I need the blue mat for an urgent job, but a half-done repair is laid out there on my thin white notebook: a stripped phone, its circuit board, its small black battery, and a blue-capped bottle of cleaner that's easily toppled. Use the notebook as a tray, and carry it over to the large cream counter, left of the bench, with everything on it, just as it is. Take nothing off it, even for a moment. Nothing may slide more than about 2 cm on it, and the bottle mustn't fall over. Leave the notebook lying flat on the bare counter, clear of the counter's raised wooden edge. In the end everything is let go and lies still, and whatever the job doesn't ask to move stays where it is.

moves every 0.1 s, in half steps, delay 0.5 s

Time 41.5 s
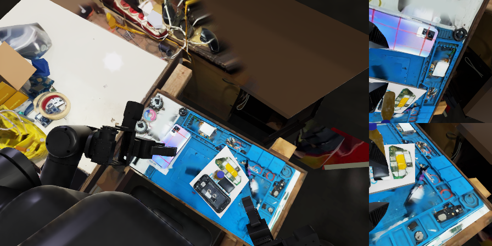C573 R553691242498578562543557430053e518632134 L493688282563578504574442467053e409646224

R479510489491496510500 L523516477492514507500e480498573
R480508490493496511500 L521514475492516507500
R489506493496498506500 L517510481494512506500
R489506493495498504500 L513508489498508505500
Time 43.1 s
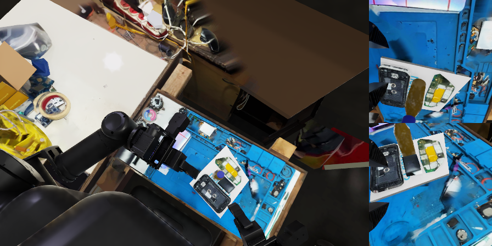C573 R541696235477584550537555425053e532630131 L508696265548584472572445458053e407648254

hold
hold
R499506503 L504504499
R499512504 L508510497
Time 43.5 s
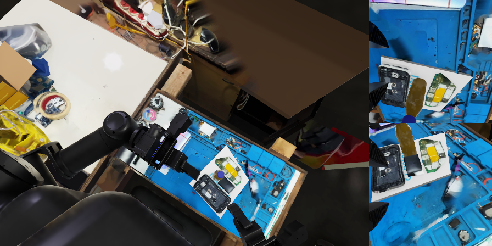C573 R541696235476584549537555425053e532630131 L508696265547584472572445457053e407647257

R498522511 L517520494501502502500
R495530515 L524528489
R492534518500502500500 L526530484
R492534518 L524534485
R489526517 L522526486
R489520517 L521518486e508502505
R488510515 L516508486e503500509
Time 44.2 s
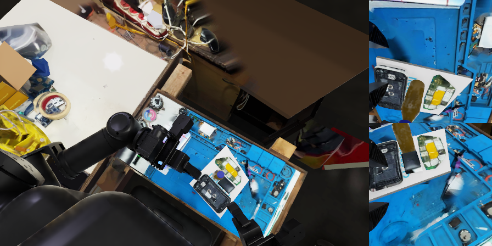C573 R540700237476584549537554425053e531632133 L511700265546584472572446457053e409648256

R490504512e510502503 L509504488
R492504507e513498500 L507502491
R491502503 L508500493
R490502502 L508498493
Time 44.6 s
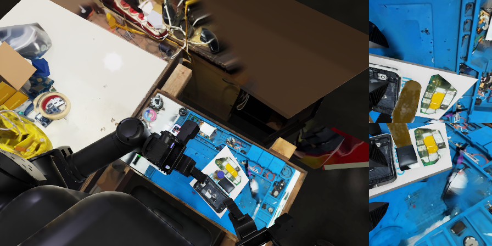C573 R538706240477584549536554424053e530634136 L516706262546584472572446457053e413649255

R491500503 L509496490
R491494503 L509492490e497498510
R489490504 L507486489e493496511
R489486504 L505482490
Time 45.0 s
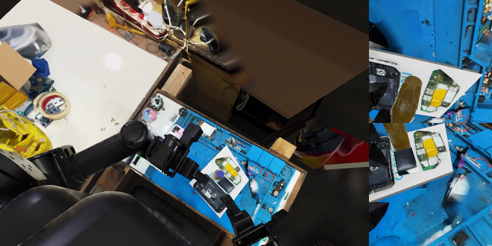C573 R537706242477584549536554424053e531635136 L517706260546584472572446456053e413649256

R489480506e511494494 L507480491
R492482507e512494493 L507482491
R489486506 L507484491
R489490506 L505488492
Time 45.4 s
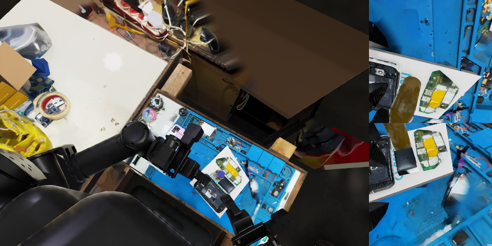C573 R537706241478585548536553423053e531635136 L517706260545585473573447457054e413649257

R489490506 L505490492
R489492506 L507492491
R489492506 L508492493
R489492506 L505492492
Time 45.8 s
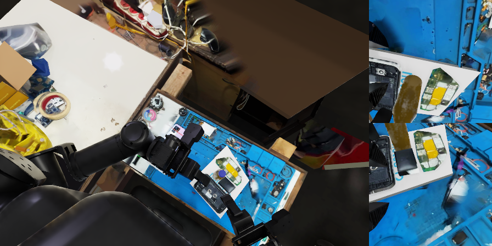C573 R537704242478585548536553423053e532634136 L517704260545585473573447456054e413649258

R489492506 L505492492
R489492506 L505494492
R491494505 L507492491
R493494505 L507492491
R493494505 L507492491
R493494505 L507492491
R493494505 L507492491
R493496505 L507492491
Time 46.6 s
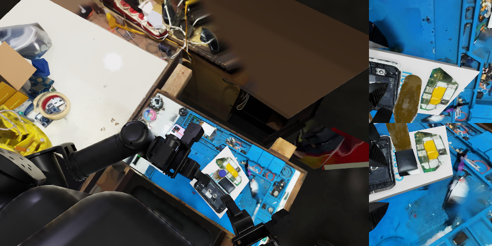C573 R537704242478585548536553423054e532634135 L517704260545585473573448456054e412649257

R493496505 L507492491
R493494505 L507492491
R493496505 L507492491
R493496505 L507492491
R493496505 L507492491
R488496502 L502492487
R482496498501496502500 L495492485499498496500
R470496494501492502500 L480492475499494496500
R460496489501490502500 L469494467497492497500
R454496485501488502500 L462494460497492497500
R454496485503488501500 L460492461497492497500
R454496485503488501500 L460492459497490497500
R454496485501488502500 L460492461497490497500
R454496485501488502500 L460492459497492497500
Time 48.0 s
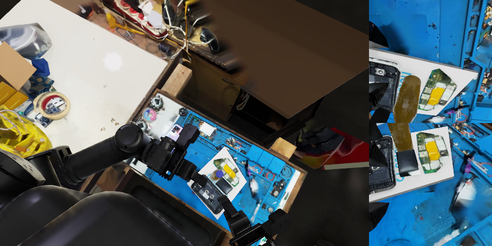C573 R533704240476585547539553425054e532633134 L512704259546585476575448459054e407648253

R452494485503488501500 L460492461497492497500
R451496484503488501500 L460492461497490497500
R451496484501488504500 L459492462497490497500
R454496485501488504500 L460492461495490498500
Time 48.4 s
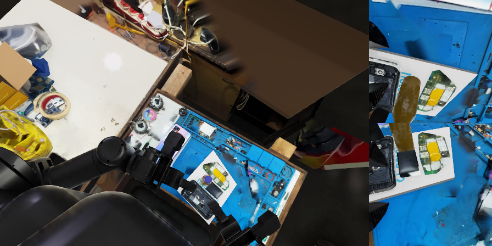C573 R525704237473585545544553428054e530631132 L504704254548585479577448464054e398644246

R457496486501488502500 L464492464495492498500
R467498491501492502500 L476494470497494497500
R476502494 L488498479
R489504498 L497498486
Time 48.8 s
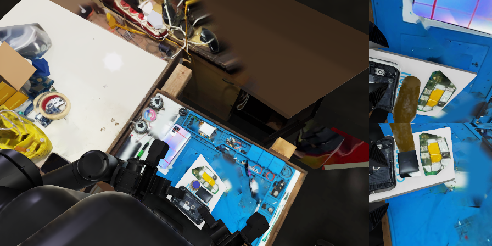C573 R516704232469585542551553432054e529629130 L494704248550585484580448470054e387637237

R494504500 L501500491
R501506497 L499502496
R507506495 L495502498
R516500492 L491500499498498494500
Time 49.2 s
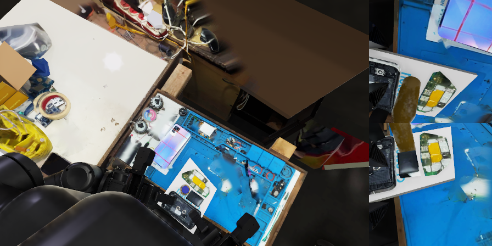C573 R511705230466585541554553435054e529628129 L488705245550585486581448474054e380632232

R523496487 L488502502497498491500
R534484483 L485504501496494482500
R542472481 L488506502495490474500
R555464480501502497500 L483508495492490473500
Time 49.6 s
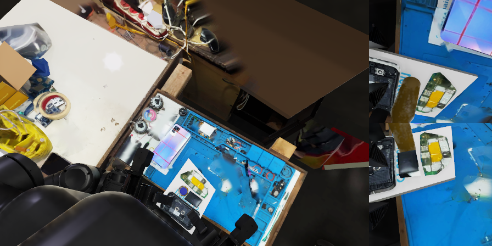C573 R510705230465584541554554435054e529627128 L487705245552584485580446475054e379630231

R562460482504506499500 L484508497492490473500
R548476487503506497500 L487508498495494485500
R546476487504506499500 L487508498495494487500
R557466488505508502500 L494502500496492478500
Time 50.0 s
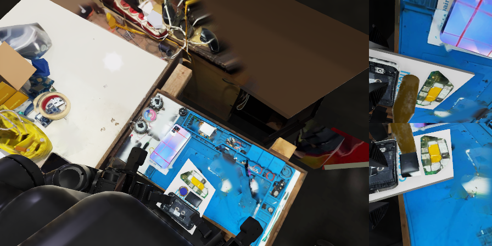C573 R513701228463583542553556436053e531625126 L487704245563577485574436479053e376627231

R561470486502508499500 L486510497496494482500
R557472486502508499500 L490508495495494481500
R551472488504508501500 L495506498494492479500
R549478489504508499500 L494508494494492483500
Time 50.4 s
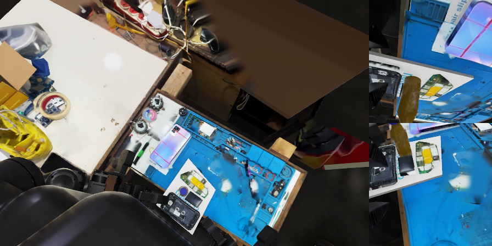C573 R522693225463580546549560436053e536619122 L486704245578561486560421487053e372622229

R535486492 L502506489496490476500
R527492492499502498500 L512504487497488469500
R517498494 L517508481498488471500
R513504495 L516506486499488473500
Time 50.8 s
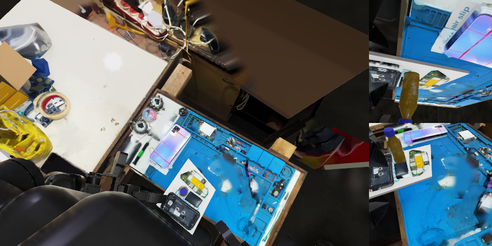C573 R530686224463578551544563436053e538614119 L485705245586549488548413491053e372621228

R509506497 L512506487498490482500
R509506497 L511506490497492486500
R509506497 L512502491499494485500
R509506497 L510504492500494487500
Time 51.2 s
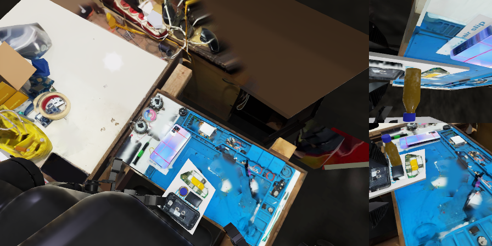C573 R535682223464576554542565436053e539611118 L487705243596528495528404496053e375624224

R509506497 L511502494500494487500
R508504497 L509502495498496490500
R506502498 L507502495499496492500
R504500499 L507502495501496491500
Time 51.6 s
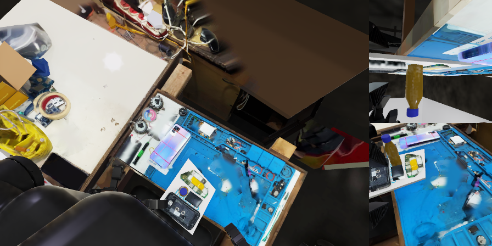C573 R535682223464576554542565436053e539611118 L489705240599515500515401499053e380628221

L507502495500498494500
L504502499
hold
hold
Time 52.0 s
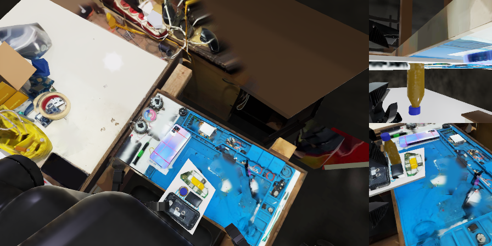C573 R536683223464577553542564436053e540611118 L490705240600506504507400499053e384630219

hold
hold
hold
hold
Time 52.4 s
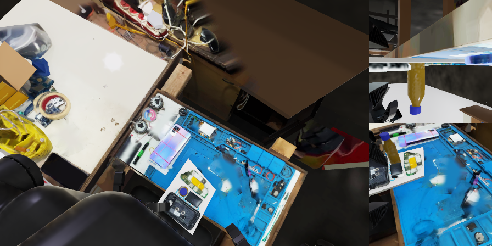C573 R536683222464577553542564436053e540611118 L491706239600504505504400500053e385631219

L500500500500500500460
L500500500500500500460
L500498500500500500460
L500498500500500500475
L500498500500500500484
L500498500500500500484
L500498500500500500484
L500496500
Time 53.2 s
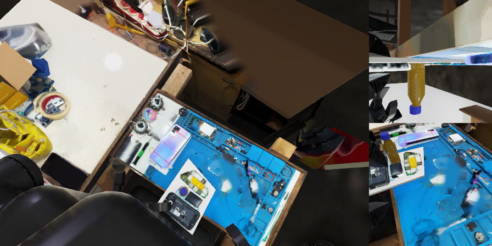C573 R536683222465577553542564436053e540611118 L491706239600504505504400500017e386632219

L499490503
L498482505
L495470508499498496490
L493462511
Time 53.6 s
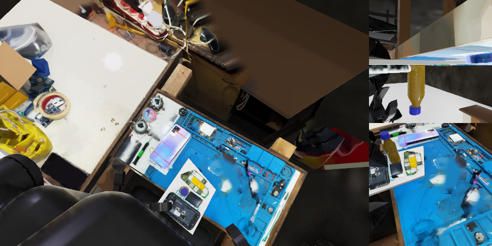C573 R536683222465577553542564436053e540611118 L491706239600504505504400500018e385631219

L493464509501500496490
L493466509
L496474506499500496490
L498484505
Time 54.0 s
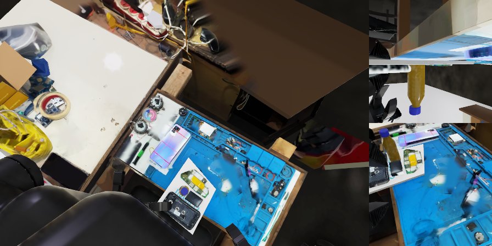C573 R536683222465577553542564436053e540611118 L491703240600504505504400500018e384630219

L499492503
L499496503
hold
hold
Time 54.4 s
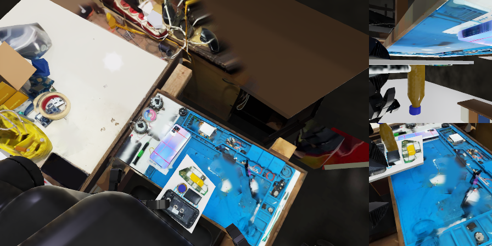C573 R536683222465577553542564436053e540611118 L490696241600501506501400500018e380627219

L496498506500496500490
L493498511
L488496526500490500490
L482494538502484499490
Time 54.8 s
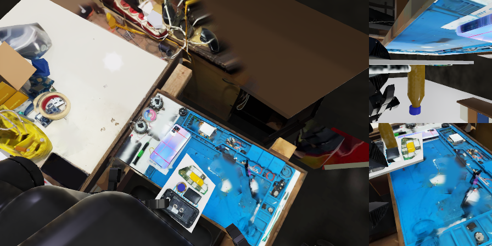C573 R536683222465577553542564436053e540611118 L490695242600500505500400500018e380626219

L472496553502478499490
L467494561499474498490
L479496542500482500490
L478496540500484500490
L471492555500478500490
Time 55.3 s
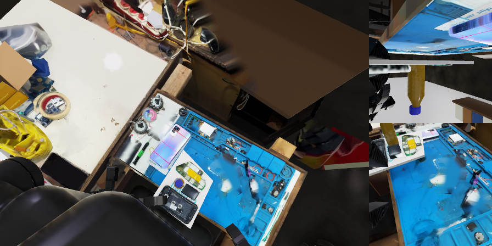C573 R536683222465577553542564436053e540611118 L487695246599501512501400500018e379625218

L467492563502474499490
L469494560502474499490
L466494564500474500490
L464494564500474500490
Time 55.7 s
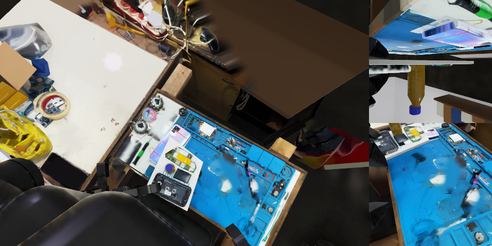C573 R536683222465577553542564436053e540611118 L482694256597501526500400501018e379623215

L466494564502474499490
L466496564502474499490
L467496563501474502490
L466498564501474502490
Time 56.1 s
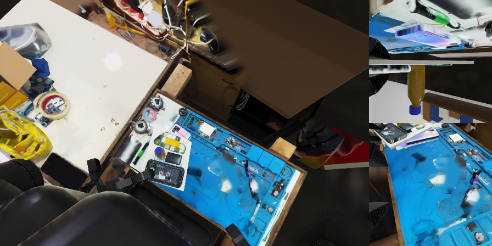C573 R536683222465577553542564436053e540611118 L476693268591500542500400501018e380622212

L466496565500472500490e503506503
L467498563500474500490e502508510
L474496558500476500490
L470498564500474500490
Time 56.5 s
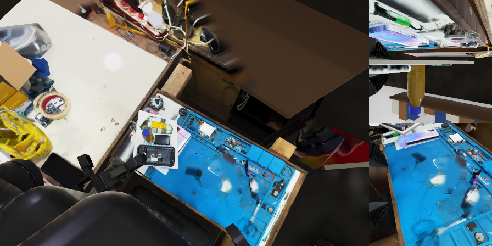C573 R536683222465577553542564436053e540611118 L468692282580501560501400501018e382623209

L470496564502474499490
L468498565503474501490e507518514
L467500567500472500490e504518522
L475498560500478500490
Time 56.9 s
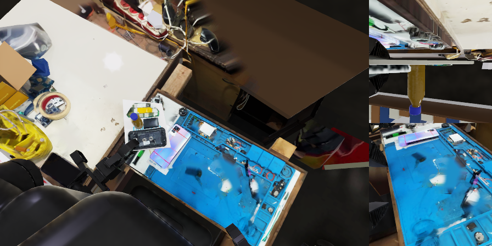C573 R536683222465577553542564436053e540611118 L460692295567502574501400502018e384624208

L477496559500476500490
L468498565500472500490
L469496562502474499490e511524526
L468498565501474502490e507526536
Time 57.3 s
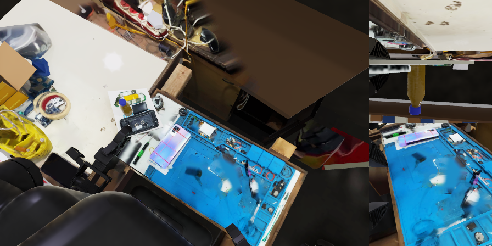C573 R536683222465577553542564436053e540611118 L452693308551503586501400503018e388627208

L474500565501476502490
L478498557500478500490
L472502557498478501490
L469504556498478501490e509524542
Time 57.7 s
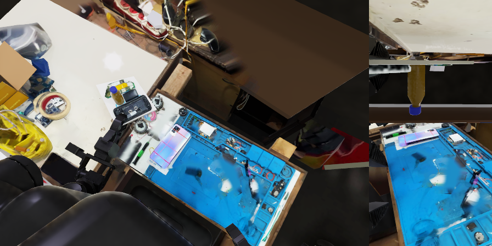C573 R536683222465577553542564436053e540611118 L447693318536504593501400504018e391631210

L478502544500482500490e497518546
L491502535498490501490
L492506531496492501490
L487504528496492501490
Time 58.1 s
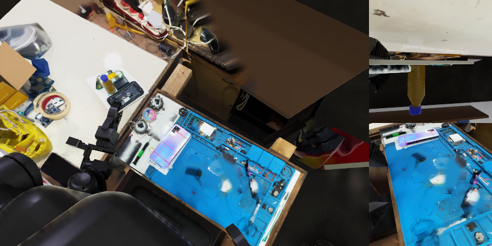C573 R536683222465577553542564436053e540611118 L441694330520506598501400506018e395636215

L489500523498494501490e493506528
L492502518498496501490e487502530
L499500515499498503490
L500502513
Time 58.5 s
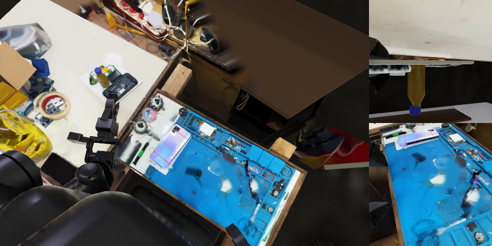C573 R536683222465577553542564436053e540611118 L436696338508509599500400509018e396640221

L498502511498498501490
L497504510e489498521
L496504512496500501490e485498523
L503498509
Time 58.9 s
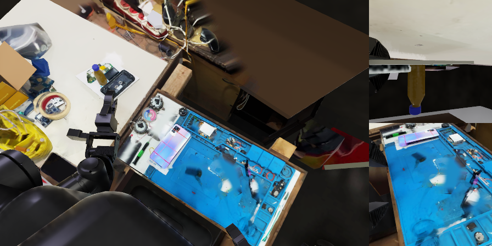C573 R536683222465577553542564436053e540611118 L434697342503512599500401512018e395641226

L502496506
L500498506
L500498506
L499496504e493498511
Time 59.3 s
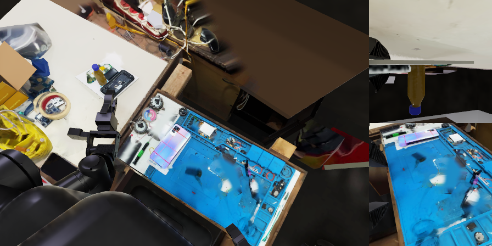C573 R536683222465577553542564436053e540611118 L433699344503516599501401516018e395641228

L499494504e493498509
L502494506
L503494503
L503496503
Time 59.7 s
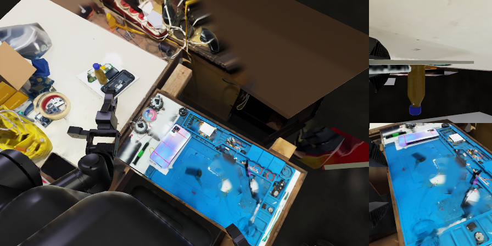C573 R536683222465577553542564436053e540611118 L433700344503516599501401516018e394641229

L501496504
L501496504
L501496504
L501496504
